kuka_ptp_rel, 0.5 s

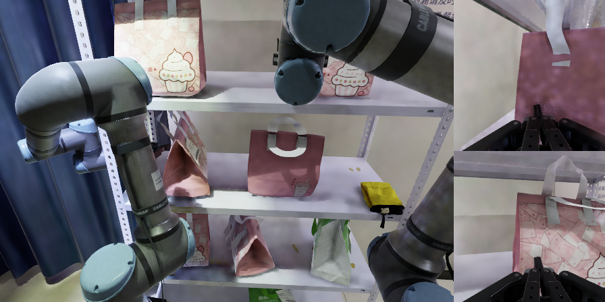R joints 1 -79 -82 -199 6 180, 396 -63 865, 100 -9 0, -9 -100 0, 0. L joints -37 -108 -107 -145 19 180, 529 385 497, 55 -84 0, -84 -55 0, 0. Camera -349 10 966, 87 14 -47, 16 -99 0

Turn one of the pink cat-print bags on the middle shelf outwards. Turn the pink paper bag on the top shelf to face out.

R: PTP_REL {A1 -4.23, A2 -2.35, A3 1.94, A4 0.89, A5 -4.24, A6 -0.48}
R: GRIP(0.1)
L: PTP_REL {A1 -2.93, A2 0.21, A3 -0.37, A4 0.15, A5 -2.93, A6 0.01}
L: GRIP(0.0)
